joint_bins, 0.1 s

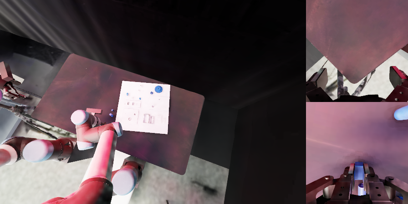R joints -148 -89 140 -141 -90 20, 231 51 35, 0 0 -100, 21 -98 0, 11. L joints -169 -117 116 -90 -90 53, 271 440 298, 0 0 -100, -67 -75 0, 85. Camera 216 -334 976, 29 9 -95, 30 -96 0

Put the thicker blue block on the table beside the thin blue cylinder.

128 128 128 128 128 128 144 128 128 128 128 128 128 255
